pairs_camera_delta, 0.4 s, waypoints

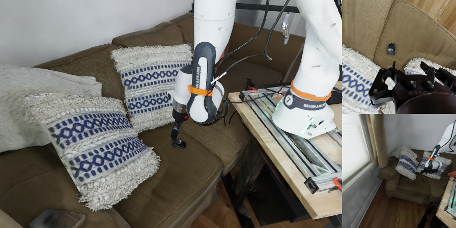R 27 90 905, -11 72 69, -30 64 -71, 85. Camera 844, 0 -75 -66

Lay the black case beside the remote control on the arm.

position x=+27 y=-7 z=+85 rotation rx=-0.1 ry=+0.6 rz=+2.2 grip=+1
